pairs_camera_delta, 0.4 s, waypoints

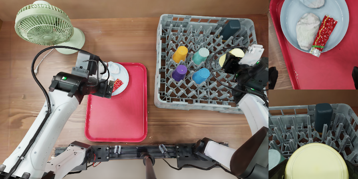R 438 -145 668, 18 -73 66, 98 17 -7, 62. L -143 -16 649, 9 -2 100, 97 23 -8, 93. Camera 783, -1 -30 -96

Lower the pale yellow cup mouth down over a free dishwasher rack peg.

R: position x=+0 y=+1 z=+16 rotation rx=-1.8 ry=-0.1 rz=-1.8 grip=-2 | L: grip=+1
